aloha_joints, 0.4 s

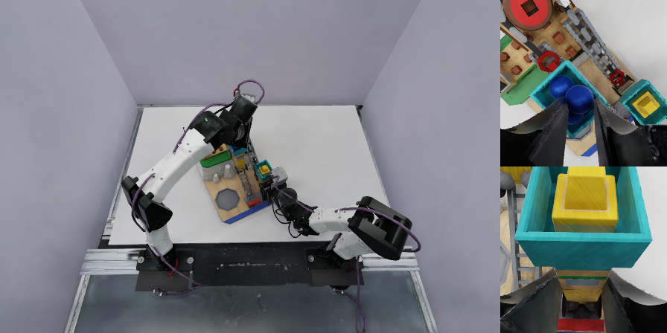R joints 54 81 18 48 27 7, 264 -61 95, 88 44 -21, 45 -89 1, 31. L joints -43 103 116 -63 -20 -22, 337 37 277, 66 -17 -73, -26 -97 -1, 27. Camera -173 14 950, 51 -2 -86, -1 -100 1
[-0.754, 1.800, 2.019, -1.095, -0.345, -0.382, 0.29, 0.938, 1.407, 0.307, 0.841, 0.467, 0.119, 0.35]

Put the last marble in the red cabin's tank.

[-0.753, 1.754, 1.931, -1.039, -0.345, -0.384, 0.14, 0.938, 1.407, 0.307, 0.841, 0.467, 0.119, 0.19]
